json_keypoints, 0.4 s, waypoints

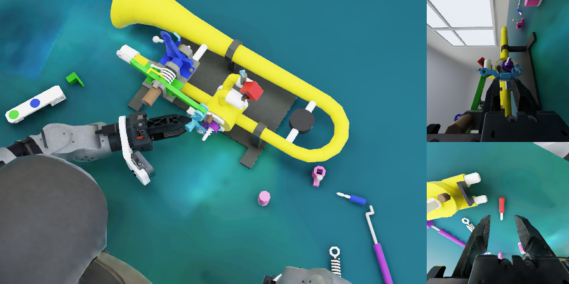R 117 -244 58, 0 3 -100, -5 100 3, 40. L 321 12 79, 57 -82 3, -1 -4 -100, 17. Camera 6 -175 949, 33 14 -93, 40 -92 0
{"right": {"points": [116.8, -247.8, 178.1, 118.2, -274.0, 57.3, 115.1, -214.2, 59.1]}, "left": {"points": [252.8, 110.8, 76.1, 320.9, 11.5, 60.4, 321.4, 13.0, 97.8]}}

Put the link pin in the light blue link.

{"right": {"points": [115.7, -248.0, 175.7, 117.1, -273.3, 54.6, 114.0, -212.7, 57.1]}, "left": {"points": [252.7, 110.6, 76.0, 320.9, 11.6, 69.0, 321.1, 12.4, 89.0]}}
